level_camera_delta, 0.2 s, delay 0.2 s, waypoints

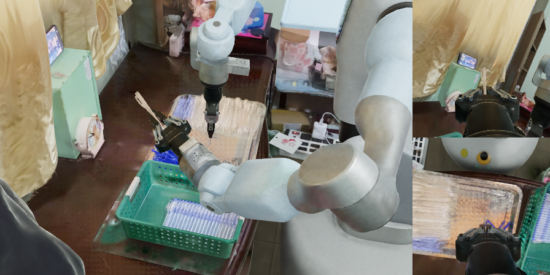R 13 873 1077, -3 100 -1, -6 -2 -100, 4. L -132 713 966, -56 -4 83, 78 -38 51, 9. Camera 954, 0 63 77, 100 0 0

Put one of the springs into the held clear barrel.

R484424483485492531496 L500500500500500500491
